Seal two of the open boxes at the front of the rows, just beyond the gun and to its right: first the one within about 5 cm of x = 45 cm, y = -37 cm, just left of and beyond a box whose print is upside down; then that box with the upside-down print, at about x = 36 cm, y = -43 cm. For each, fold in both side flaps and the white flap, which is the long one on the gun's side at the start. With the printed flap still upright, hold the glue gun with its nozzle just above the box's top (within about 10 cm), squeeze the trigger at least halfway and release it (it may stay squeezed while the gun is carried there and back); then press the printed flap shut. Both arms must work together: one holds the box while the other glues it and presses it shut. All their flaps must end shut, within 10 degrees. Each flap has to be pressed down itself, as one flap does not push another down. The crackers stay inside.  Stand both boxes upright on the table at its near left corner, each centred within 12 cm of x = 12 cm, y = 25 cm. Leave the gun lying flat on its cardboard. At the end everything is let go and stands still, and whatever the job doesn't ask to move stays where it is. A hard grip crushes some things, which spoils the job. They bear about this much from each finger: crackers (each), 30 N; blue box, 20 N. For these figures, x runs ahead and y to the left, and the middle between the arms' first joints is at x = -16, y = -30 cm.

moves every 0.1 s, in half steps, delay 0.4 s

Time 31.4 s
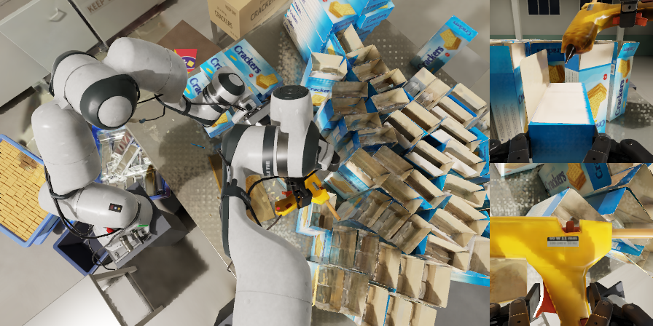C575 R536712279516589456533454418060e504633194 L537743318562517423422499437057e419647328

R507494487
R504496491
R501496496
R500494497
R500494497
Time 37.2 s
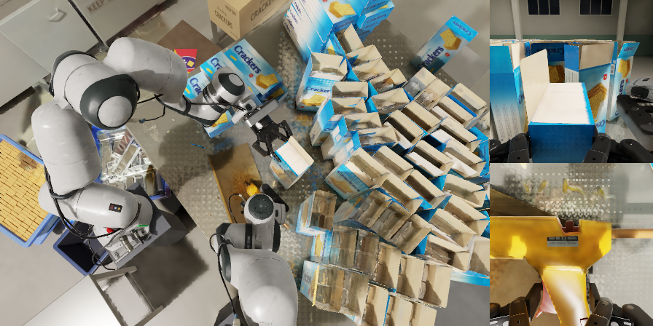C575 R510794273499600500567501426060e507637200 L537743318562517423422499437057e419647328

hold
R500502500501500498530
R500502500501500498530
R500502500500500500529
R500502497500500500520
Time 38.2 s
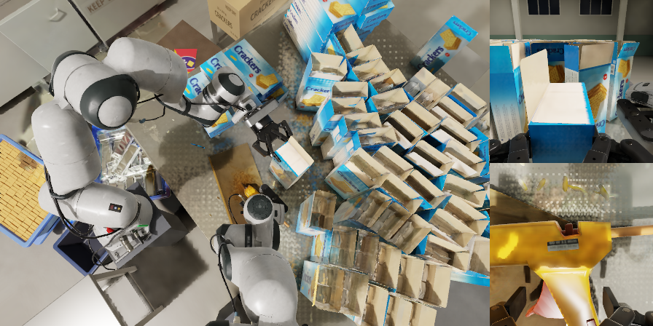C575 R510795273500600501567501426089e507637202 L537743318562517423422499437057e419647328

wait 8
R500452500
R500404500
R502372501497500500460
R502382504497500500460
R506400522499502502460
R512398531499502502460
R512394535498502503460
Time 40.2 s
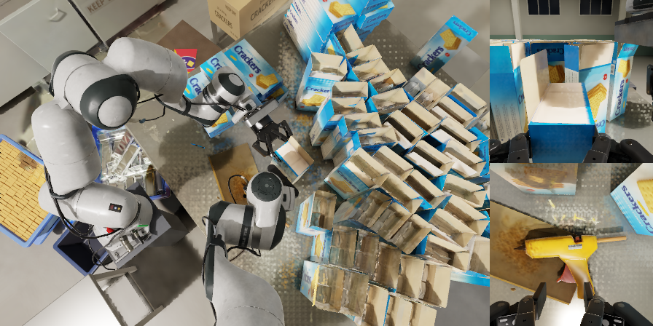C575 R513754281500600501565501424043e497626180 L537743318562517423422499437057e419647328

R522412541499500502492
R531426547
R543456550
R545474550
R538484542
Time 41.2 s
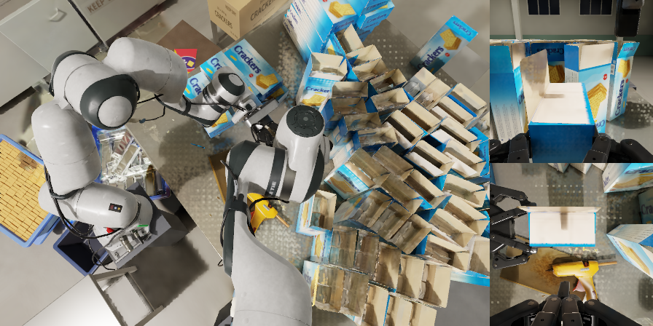C575 R529717305500600501563501423000e503630188 L537743318562517423422499437057e419647328

R538492537
R553496550
R537500534
R531504529
R534506535
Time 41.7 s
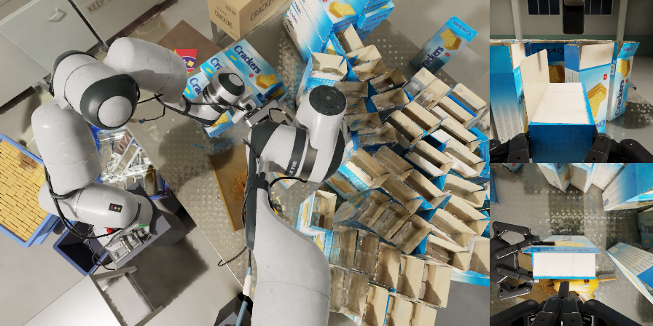C575 R541717316500600501563501423000e509636198 L537743318562517423422499437057e419647328

R536512536
R507532510
R477542484
R457540467
R458528465
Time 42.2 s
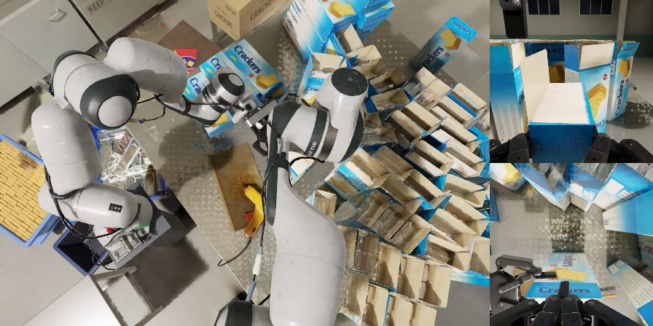C575 R552721326500600501563501423000e514643207 L537743318562517423422499437057e419647328

R468508472
R475510480
R480518483
R479520485
R481512486
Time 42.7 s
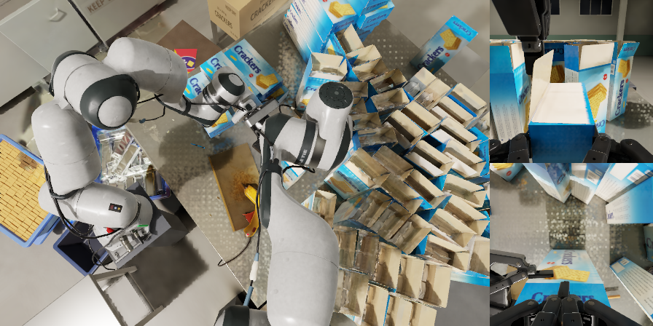C575 R544728320500600500564500423000e513641205 L537743318562517423422499437057e419647328

R489504492
R494506495
R495508496
R495512496
R494512498
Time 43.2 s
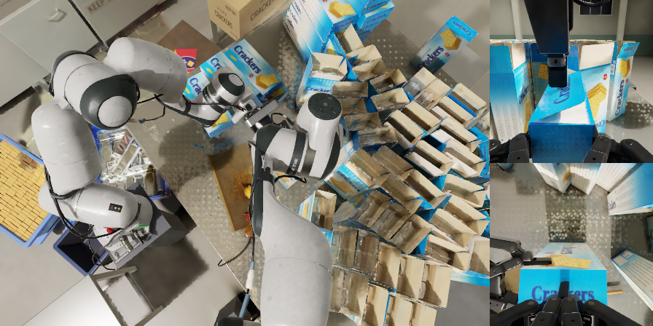C575 R541733317500600500564500423000e511639202 L537743318562517423422499437057e419647328

R494512498
R496508499
R496504499
R496504499
R496504499
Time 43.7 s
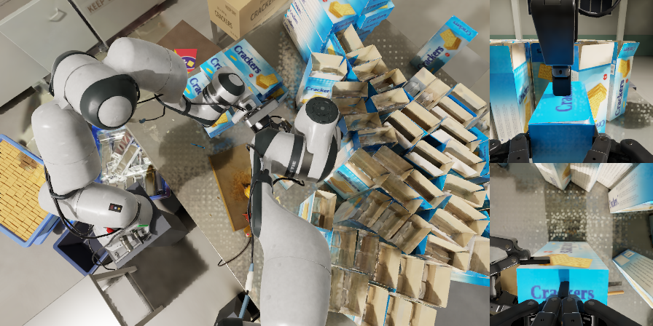C575 R540736316500600501564500423000e511639202 L537743318562517423422499437057e419647328

R496504499
R496504499
R496504499
R496504499
R496504499
R496504499
R496504499
R497474493
R498444489
R498422486
R504418474 L500476500
R511424464 L500454500
R517436448 L493446500
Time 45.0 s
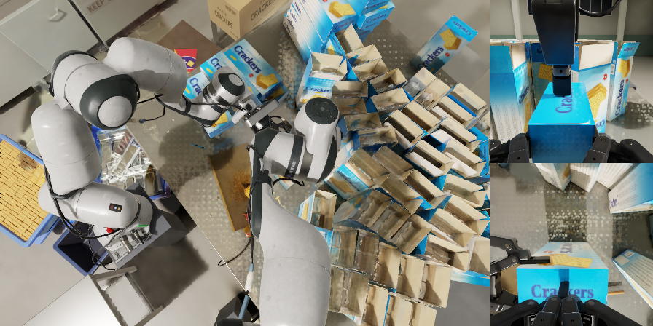C575 R540733316500600501563500423000e511638201 L537743318562517423422499437057e419647328

R515450442 L486460499
R514470446 L481472499
R518472444 L462478498500496500500
R519472440 L442482495500494500500
R517474438 L431486493500494500500
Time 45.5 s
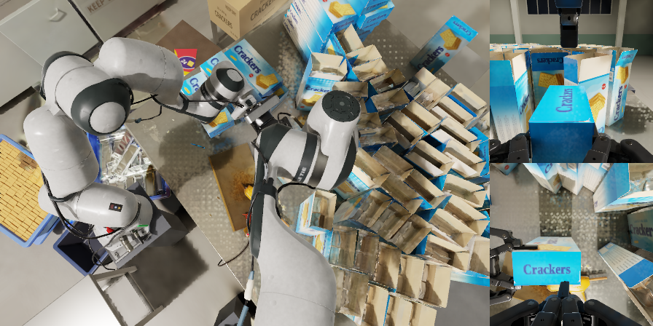C575 R544713305500600501563500423000e507632191 L535734317562517423422500437057e417641322

R515482442 L434488492500494497500
R516488440 L436490493
R520490438 L430492491498494499500
R511492461 L455492497
R508496461 L456492496
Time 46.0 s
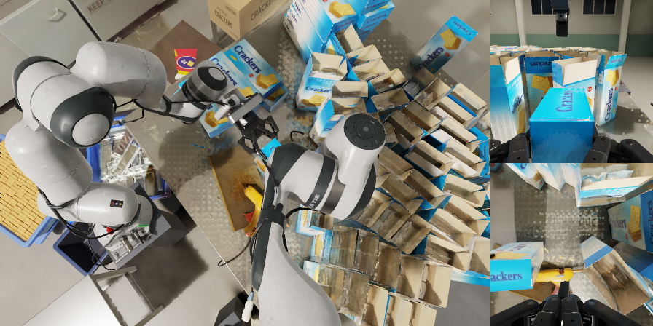C575 R550706291500600501563500423000e503627180 L521730317565517426425500434057e412634313

R513500451 L447492494501496498500
R523494433 L425492495
R510494458 L449492495
R507498463 L459492495500498500500
R513500451 L447494499500496500500
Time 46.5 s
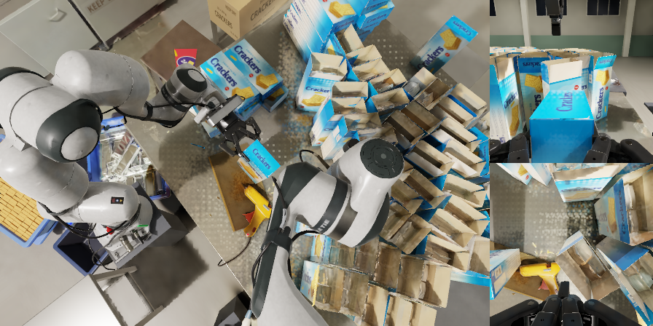C575 R555705278500600500563500423000e499625172 L507729315567517428427500432057e408629304

R525494431 L422492496500494500500
R510494458 L451492497
R507498463 L460494504
R516500450 L450496511498498499500
R526496430 L428494517500494497500
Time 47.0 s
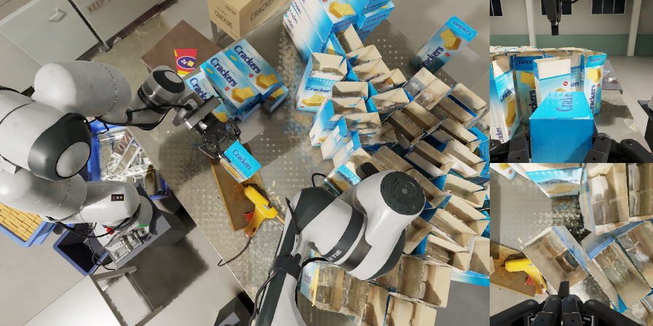C575 R561703263500600500563500423000e495624164 L491728314570517431430500429057e405626295

R520494431 L432496520
R517496436 L442498525500496500500
R522496435 L445498532
R523494433 L443500538498496499500
R520496435 L447500546500496500500
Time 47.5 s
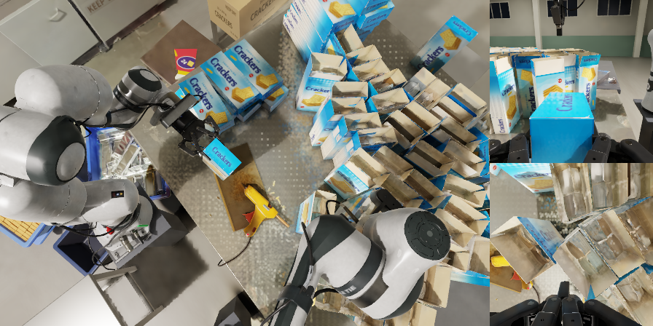C575 R565703252500600501563501423000e491623157 L478728316572517433432500427057e403625291

R518496437 L452502549
R510498463 L454502551498498499500
R500498490 L456504554500496497500
R494500505 L455504559
L470500535
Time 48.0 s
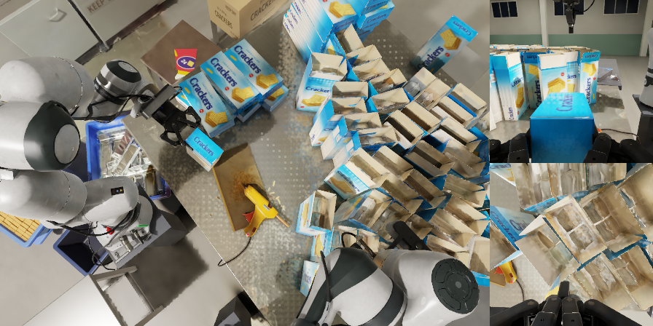C575 R572702235500600501563501423000e486624151 L464728326575518437435500424057e398626295

L472500536498498499500
L467504545
L451506561500496500500
L468502541
L473502535497498500500
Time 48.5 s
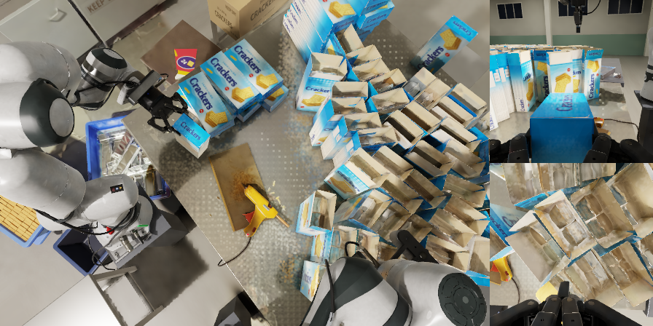C575 R573702232500600501564501423000e485624149 L454730338577517439438501422057e393628304

L467504543497496500500
L451506561
L466502540500498497500
L473502537
L468502544500496500500
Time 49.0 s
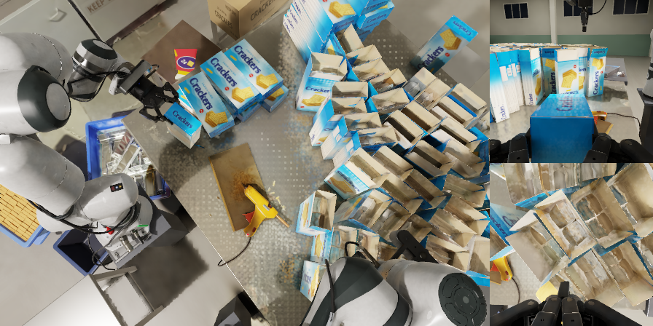C575 R573701232500600501564501423000e485624149 L446731349579517441441500420057e389632311

L455506559
L466504537
L477502528500500500500
L483500527e480510508
L476500530499496502500e476514512
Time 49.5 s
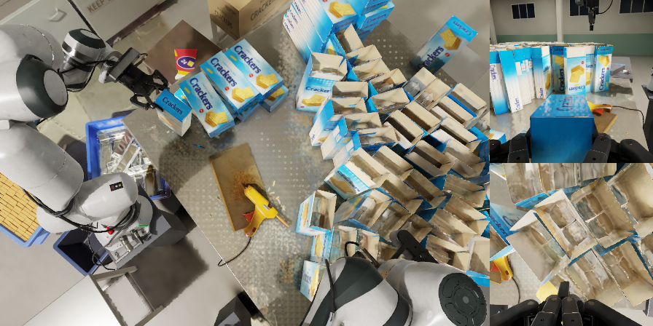C575 R572701232500600501564501423000e485624149 L434733364582517445444500417057e383637318

L480504525
L487502518
L492500514
L491500513
L489500512
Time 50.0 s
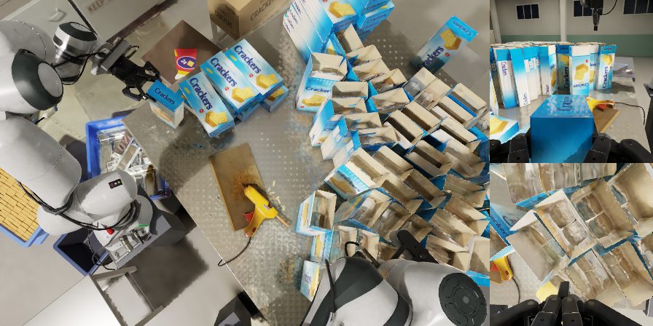C575 R572701232500600501564501423000e485624149 L429733370583517446445500416057e378640323

L489500512
L489500512500498500500
L491500509
L495498504
hold
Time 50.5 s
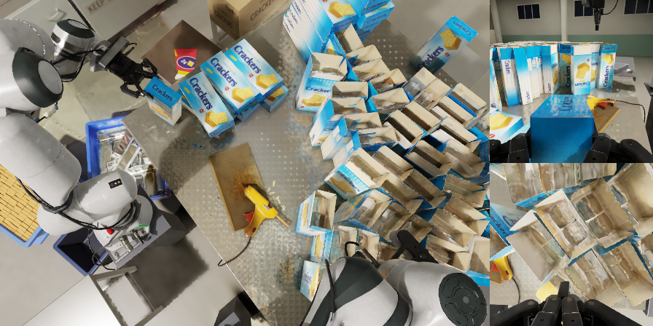C575 R572701232500600501564501423000e485624149 L427734374583517446445500416057e377642325

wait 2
L502512501
L502526501
L500534503
L499530502
L497514500
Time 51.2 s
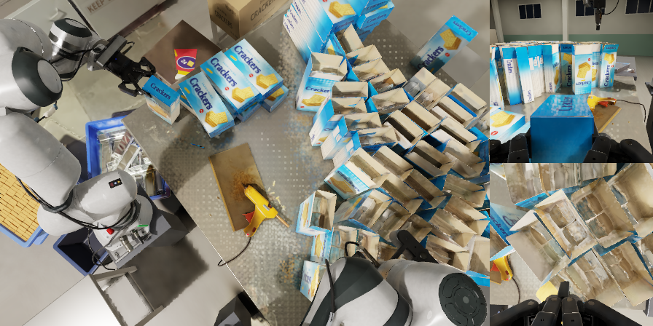C575 R572701232500600501564501423000e485624149 L426734375583517447446500416057e376643326

L497508500
L486510505
L476512512
L470512518
L471512516
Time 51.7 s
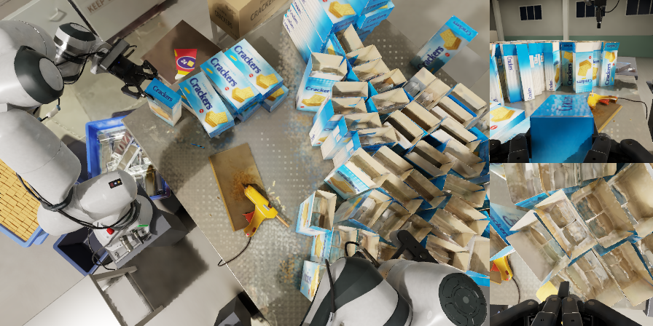C575 R572701232500600501564501423000e485624149 L426739375583516447446500416057e375646328

L472510515e474520509
L472508515e473520507
L481506509
L486504509
L489504509
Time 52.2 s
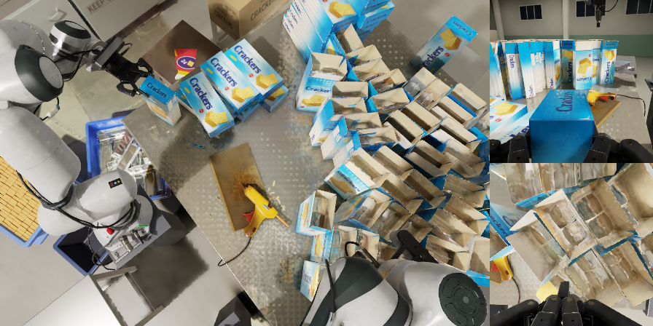C575 R572701232500600501564501423000e485624149 L420741379583517447446500416057e372649330

L482504512
L486504505
L489502505
L491502506
L487502508
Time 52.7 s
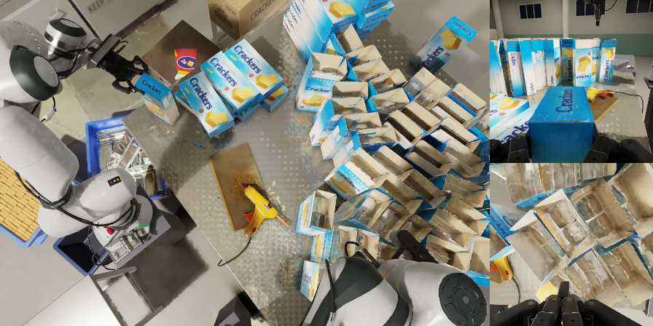C575 R572701232500600501564501423000e485624149 L416742382583517447446500416057e369652331

L484504508e480514503
L486504505e482512502
L493502503
hold
hold
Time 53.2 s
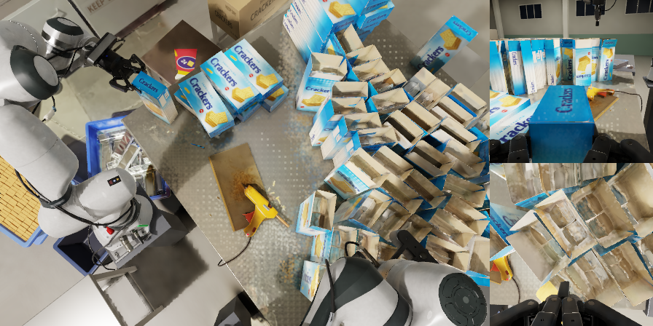C575 R572701232500600501564501423000e485624149 L414742383583517447446500416057e367653332

hold
hold
hold
L493504503
L491504506
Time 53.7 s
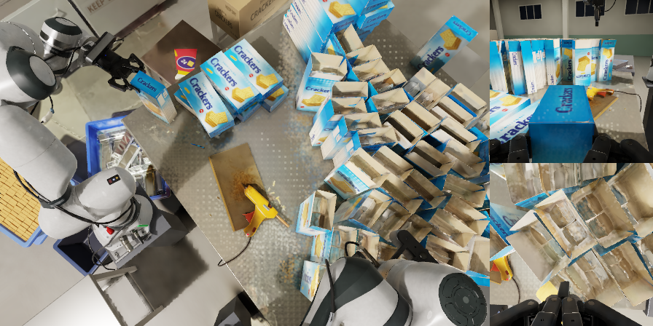C575 R572701232500600501564501423000e485624149 L413742383583517447446500416057e365654332

L488506506
L490504507
L495502504
hold
L500500500498500499532
L500500500498500499532
L500500500500500500530
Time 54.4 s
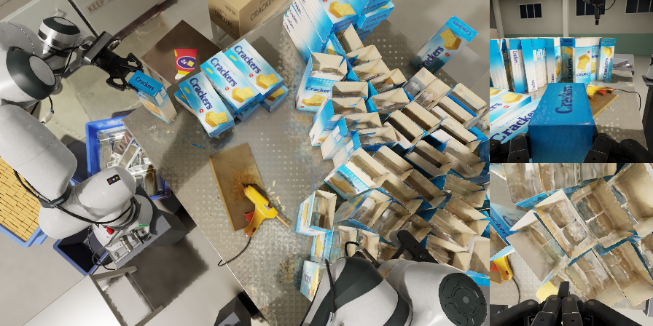C575 R572701232500600501564501423000e485624149 L411743385583517447446500416057e365655333

L499500502501500498520
L500500500500500500509
hold
hold
hold
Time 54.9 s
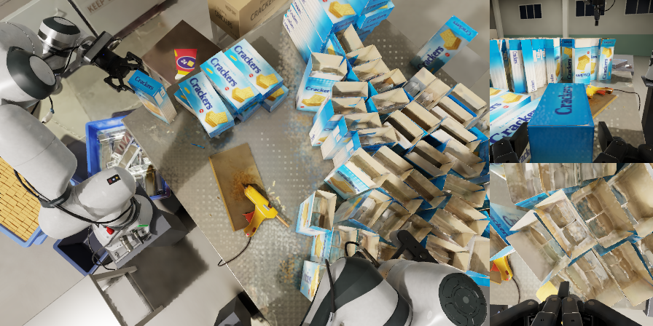C575 R572701232500600501564501423000e485624149 L410743385583517447446500416084e364656333

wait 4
L476492517
L452484532
L445480535
L455462524502504501500
L466442520504506505500
L475406514506510512500
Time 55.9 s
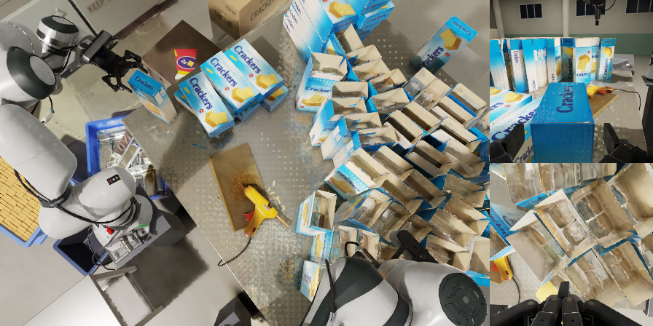C575 R572701232500600501564501423000e485624149 L406741388583517448447500415089e364656333

L489392505509512514500
L515408489508512513500
L528430478506510512500
L543470467504508505500
L552490461502506501500
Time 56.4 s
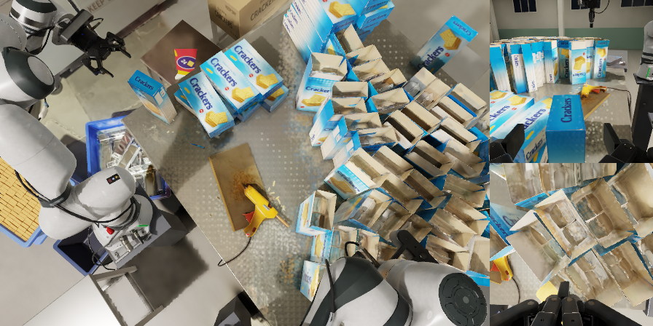C575 R572701232500600501564501423000e485624149 L398723393579525444442501419089e364655332

L557502462500504500500
L558502463500504500500
L557498462502504501500
L561500460502504501500
L538502475
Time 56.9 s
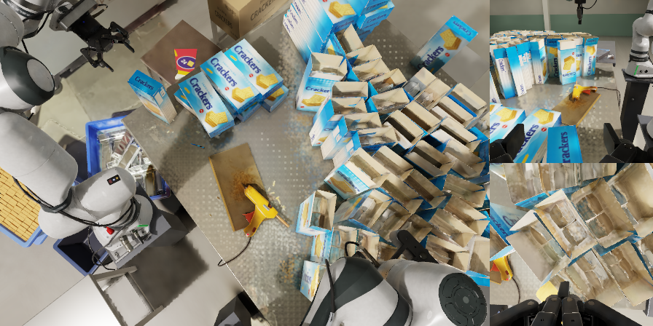C575 R572701232500600501564501423000e485624149 L410714385573530439436500423089e372644324

L538502475502502501500
L545500468500504500500
L565502458500506503500
L543502474
L536500477500502500500
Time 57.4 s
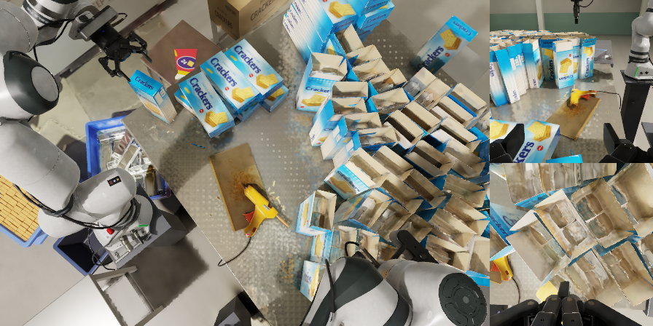C575 R572701232500600501564501423000e485624149 L422714377571531436433501426089e379637318

L542500469498502499500
L562502458500506500500
L543500474
L536498477502502501500
L544500470500502500500
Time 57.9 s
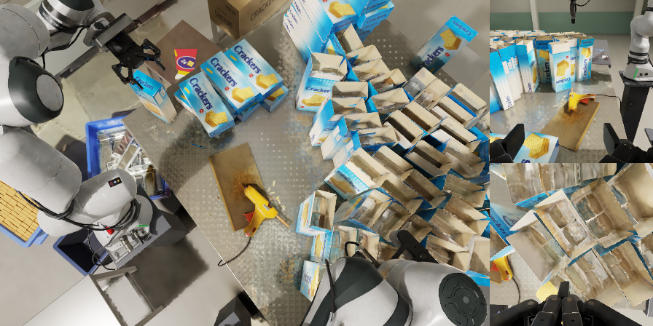C575 R572701232500600501564501423000e485624149 L434714368568531433430500429089e384634314

L563502457502506501500
L544502473
L535502478
L543504472498502499500
L564506460499506502500
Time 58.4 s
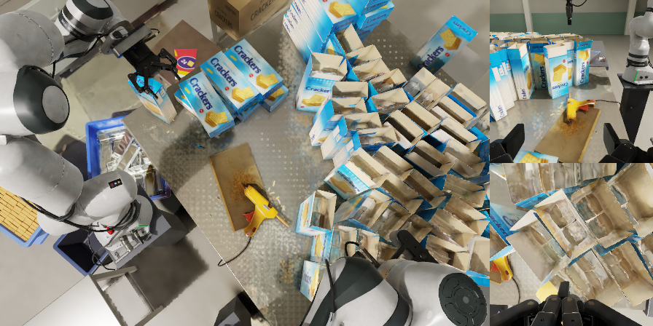C575 R572701232500600501564501423000e485624149 L446714360565532431427501432089e389631309

L545504476
L537504480502502501500
L541508473
L565510461502506501500
L545506476
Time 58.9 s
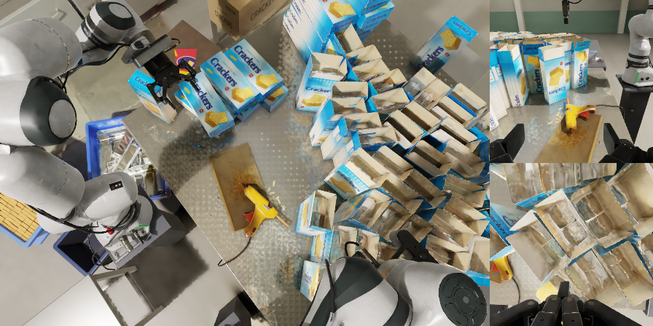C575 R572701232500600501564501423000e485624149 L459715352561533428424500435089e395629305

L537506482
L544512477498502499500
L564518462
L545512478
L534510483499502502500
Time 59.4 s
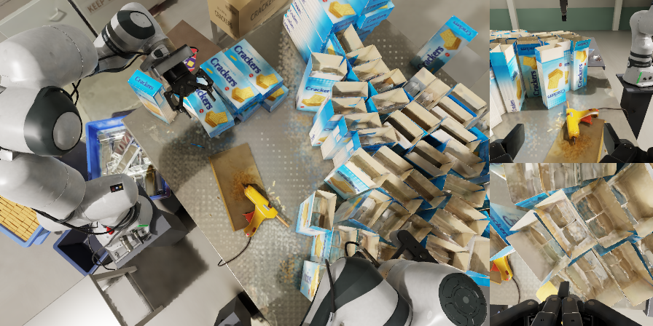C575 R572701232500600501564501423000e485624149 L470716345559534427422500438089e398628302

L544512477
L566520466500506500500
L544516480
L535512486
L544516480500502500500
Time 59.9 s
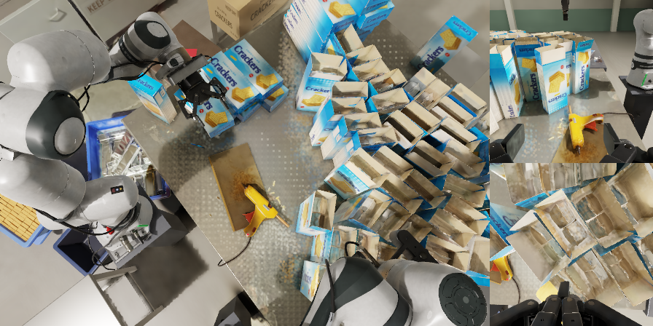C575 R572701232500600501564501423000e485624149 L483720338556533424420500440089e401628303

L566524466499506502500
L547516479
L538512488500502500500
L544516480
L566524466500504500500
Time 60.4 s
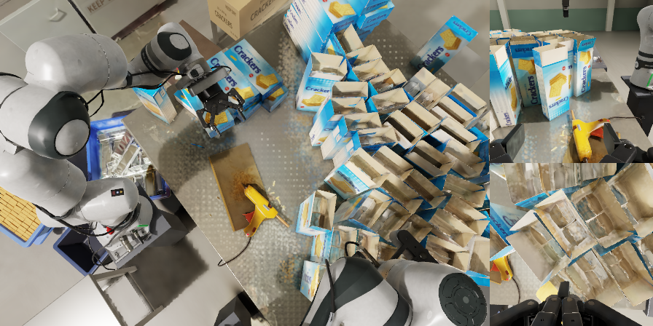C575 R572701232500600501564501423000e485624149 L495724331554534423418500443089e403629306

L546516481
L538512488500504500500
L546514481
L566524466500506500500
L544516480
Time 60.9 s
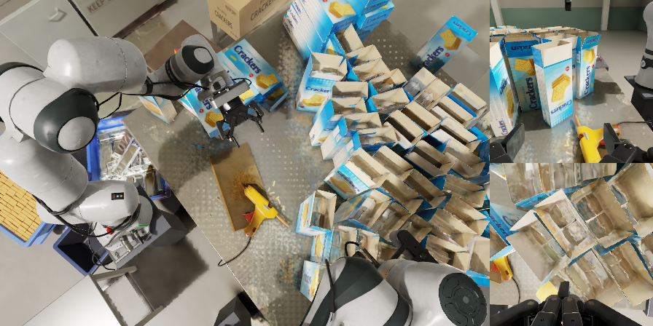C575 R572701232500600501564501423000e485624149 L509730324552534421416500445089e407633312

L535514486499502502500
L540518479500504500500
L561528463
L541520480
L529520484499504502500
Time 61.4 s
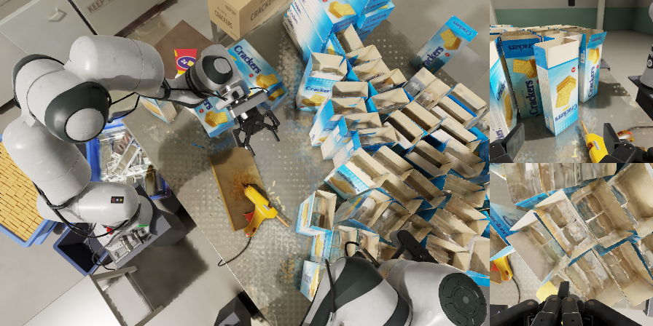C575 R572701232500600501564501423000e485624149 L520733319549533420415500448089e411637318

L535524476499506502500
L552540461500508500500
L550544462502506501500
L536540467502508501500
L535542466500508500500
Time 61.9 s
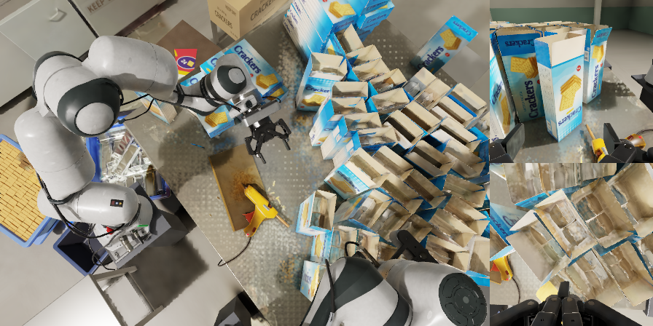C575 R572701232500600501564501423000e485624149 L530739313546533418413500451089e415642323

L524528480
L522532479500504500500
L521536474503506500500
L531548461500508500500
L524536473
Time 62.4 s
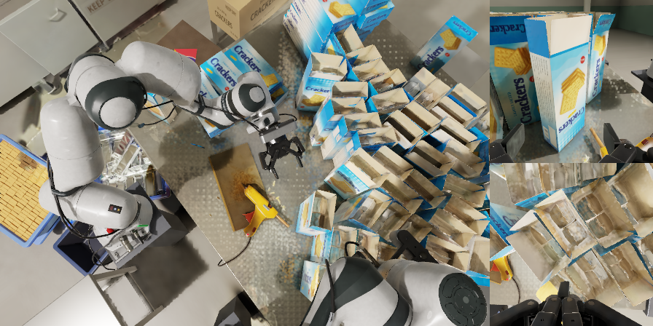C575 R572701232500600501564501423000e485624149 L540750302541533415410500457089e425651330

L517522487500504500500
L511518488
L517522480500504500500
L516522484
L511514491
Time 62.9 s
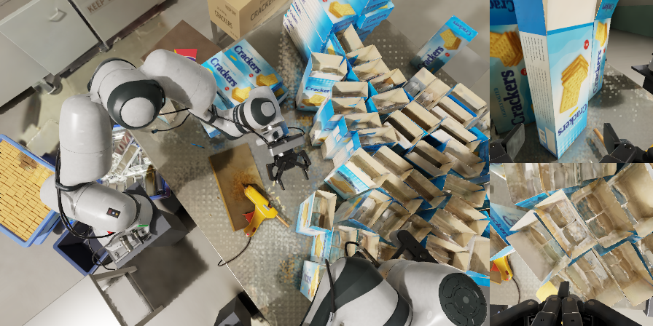C575 R572701232500600501564501423000e485624149 L546760295537533413408500461089e432659333

L507510493500502500500
L509510491
L509510494500504500500
L508510496
L507508493
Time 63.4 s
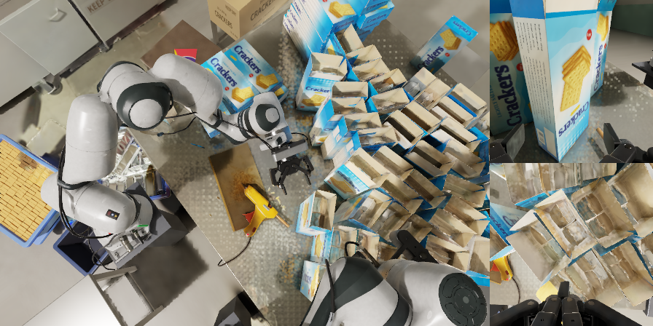C575 R572701232500600501564501423000e485624149 L548764291535533413407500463089e435663333

L505504496
hold
hold
hold
hold
